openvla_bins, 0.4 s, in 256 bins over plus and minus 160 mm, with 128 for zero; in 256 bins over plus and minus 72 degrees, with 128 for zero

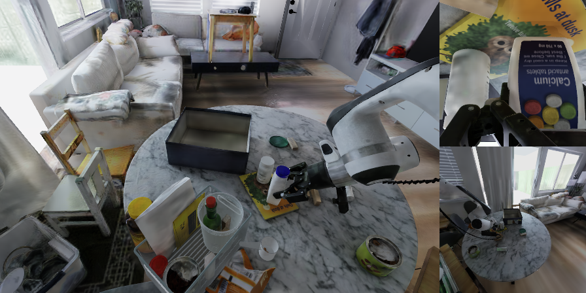R 183 131 674, -71 36 60, -33 58 -75, 67. Camera 591, 5 -78 -63

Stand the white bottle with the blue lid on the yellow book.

127 133 133 128 128 128 78
